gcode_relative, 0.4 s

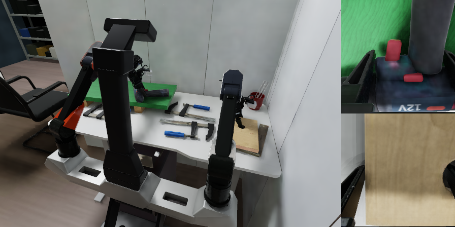R 468 -395 17, 2 -48 -87, -100 -4 0, 88. L 468 179 102, 25 -40 -88, -85 -53 -1, 77. Camera -427 -311 610, 79 28 -55, 34 -94 -1

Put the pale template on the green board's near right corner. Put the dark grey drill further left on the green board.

T1 G91 G1 X-4.1 Y1.8 Z21.4 A0.0 B0.0 C0.8 S46.8
T2 G91 G1 X-0.1 Y3.5 Z20.4 A0.5 B0.1 C0.0 S37.0
